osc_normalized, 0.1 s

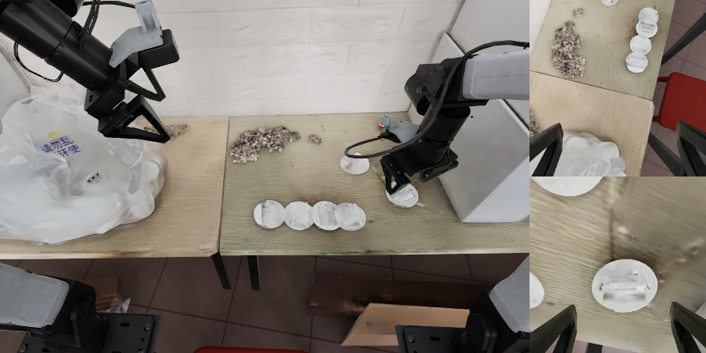R 305 -263 54, -1 1 -100, 39 -92 -1, 80. L 259 183 266, 16 -51 -84, -95 -32 1, 97. Camera -86 5 552, 62 4 -78, 4 -100 -2

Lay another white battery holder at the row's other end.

[0.000, 0.000, -0.030, 0.003, 0.004, 0.010, -0.65, 0.000, 0.000, 0.000, 0.000, 0.000, 0.000, -1.00]
